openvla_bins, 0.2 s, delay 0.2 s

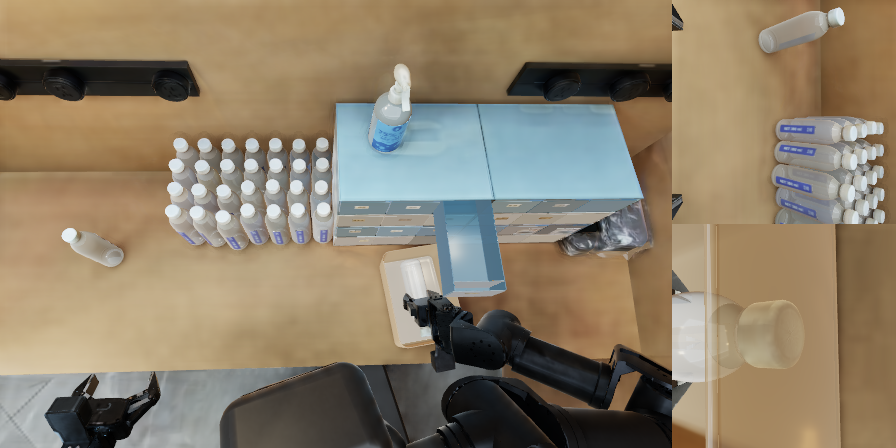R 220 196 1000, -11 -13 98, -99 14 -9, 52. L -413 292 744, -6 -56 82, 100 -1 6, 107. Camera 1029, 4 -34 -94

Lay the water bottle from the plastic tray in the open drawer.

129 119 102 139 127 129 96 128 128 128 128 128 128 255
